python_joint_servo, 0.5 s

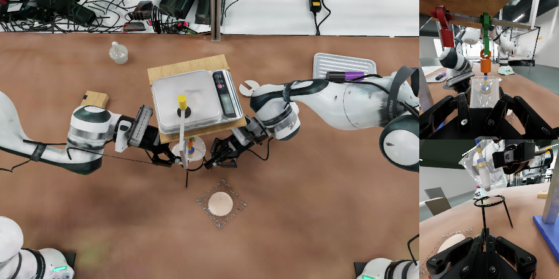R joints 14 51 25 -103 67 121 -136, 351 23 54, -54 79 -30, 84 51 -16, 6. L joints 46 63 -77 -139 -59 154 144, 345 76 198, -23 -96 -13, -97 23 1, 68. Camera 3 0 1023, 42 2 -91, 3 -100 -1
right.servo_j([0.241, 0.882, 0.445, -1.804, 1.172, 2.104, -2.365])
right.gripper.move(0.006)
left.servo_j([0.811, 1.101, -1.351, -2.428, -1.024, 2.696, 2.521])
left.gripper.move(0.068)

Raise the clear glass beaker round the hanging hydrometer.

right.servo_j([0.231, 0.890, 0.454, -1.798, 1.163, 2.107, -2.365])
right.gripper.move(0.000)
left.servo_j([0.812, 1.135, -1.342, -2.425, -1.007, 2.692, 2.540])
left.gripper.move(0.028)
